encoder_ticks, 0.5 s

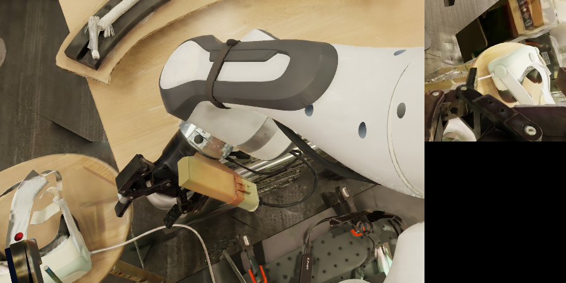R joints 61 -9 -44 -153 62 120 -14, 289 286 74, -34 76 -56, 39 65 65, 87. Camera 149 226 798, 28 -12 -95, -39 -92 0
2747,1951,1551,303,2751,3416,1888,87

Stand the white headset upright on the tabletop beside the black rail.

2752,1934,1569,309,2730,3442,1891,87
